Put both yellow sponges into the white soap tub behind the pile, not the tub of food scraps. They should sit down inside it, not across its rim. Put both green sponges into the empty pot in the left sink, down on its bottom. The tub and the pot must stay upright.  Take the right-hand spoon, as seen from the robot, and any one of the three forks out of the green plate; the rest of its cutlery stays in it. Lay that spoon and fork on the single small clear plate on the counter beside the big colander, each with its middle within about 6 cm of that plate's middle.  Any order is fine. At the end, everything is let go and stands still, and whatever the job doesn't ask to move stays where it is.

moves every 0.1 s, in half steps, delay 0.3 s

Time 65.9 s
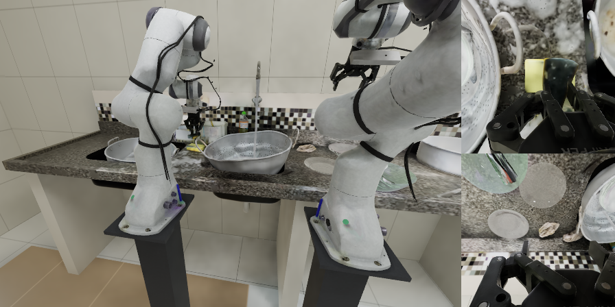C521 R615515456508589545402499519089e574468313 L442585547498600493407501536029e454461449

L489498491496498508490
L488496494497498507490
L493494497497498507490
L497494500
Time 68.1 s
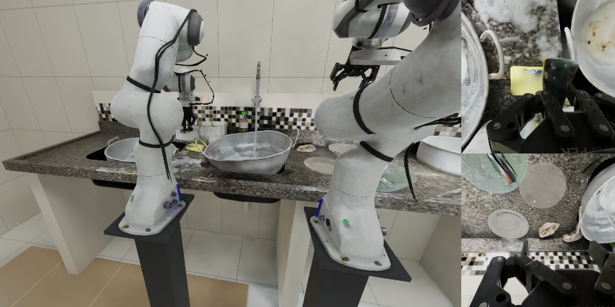C521 R615515456508589545402499519089e574468313 L430579546496600491406499534029e450458446

L423530516500502500490
L419530521
L409532524
L426530524
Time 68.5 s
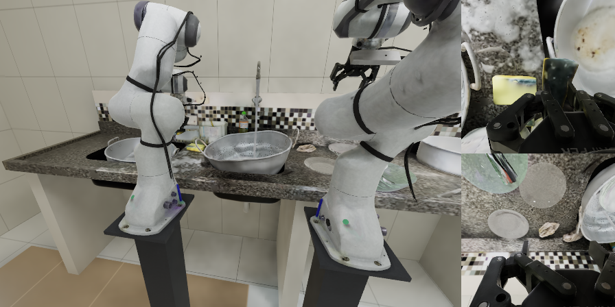C521 R615515456508589545402499519089e574468313 L418580544496599490406500534029e446458448

L423532523
L422532525
L414534525
L430532523
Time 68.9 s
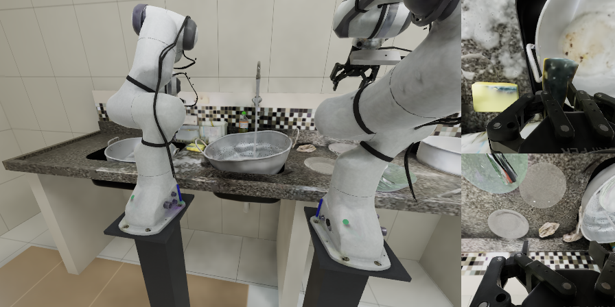C521 R615515456508589545402499519089e574468313 L406582545495599490406499533029e443460451

L428536523
L426540524501500494490
L419544524
L435542522501502494490
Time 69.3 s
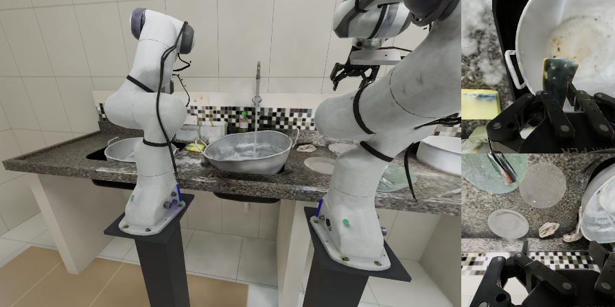C521 R615515456508589545402499519089e574468313 L394583545494599490406498533029e440463454

L435552522501502494490
L436560524501502494490
L429570524501502494490
L442562522503502493490
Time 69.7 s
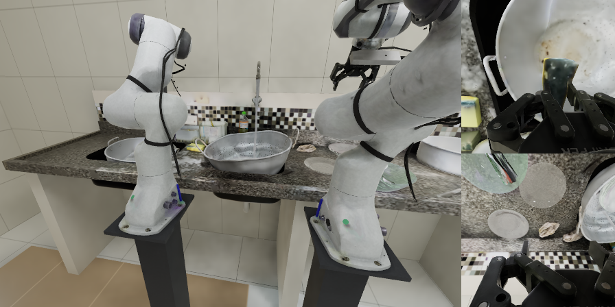C521 R615515456508589545402499519089e574468313 L382586546494599489405498532029e436466458

L445574523503502493490
L448584523504504495490
L446594524504504495490
L456584524505504496490
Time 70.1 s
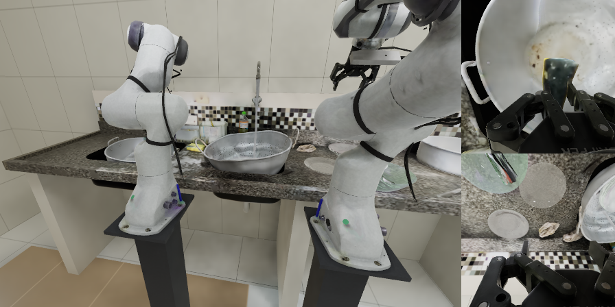C521 R615515456508589545402499519089e574468313 L372592546494599488405498532029e432472463

L459592522505502496490
L465600523506502495490
L465608523506502495490
L470594519506504495490
